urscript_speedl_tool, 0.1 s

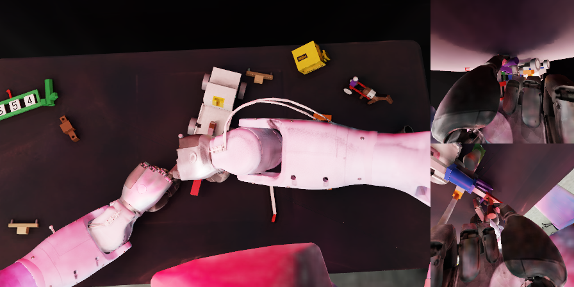R -37 826 106, -1 100 4, 96 2 -29, 15, tips -48 -77 196, -45 -100 197, -28 -75 101, -8 -76 93, 11 -84 84. L -87 928 120, 46 78 43, 18 -55 81, 13, tips -44 85 192, -44 106 191, -28 79 97, -7 80 91, 12 87 82. Camera 946, 0 98 20, 100 0 0

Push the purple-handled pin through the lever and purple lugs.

speedl(in_tool([0.000, 0.000, 0.000, 0.00, 0.00, 0.00]), a=5) # right
rq_move(255) # right
set_thumb([0.000, 0.000, 0.000]) # right
set_index([0.000, 0.000, 0.000]) # right
set_middle([0.000, 0.000, 0.000]) # right
set_ring([0.000, 0.000, 0.000]) # right
set_little([0.000, 0.000, 0.000]) # right
speedl(in_tool([-0.007, 0.000, 0.003, 0.00, 0.00, 0.00]), a=5) # left
rq_move(255) # left
set_thumb([0.000, 0.000, 0.000]) # left
set_index([0.000, 0.000, 0.000]) # left
set_middle([0.000, 0.000, 0.000]) # left
set_ring([0.000, 0.000, 0.000]) # left
set_little([0.000, 0.000, 0.000]) # left
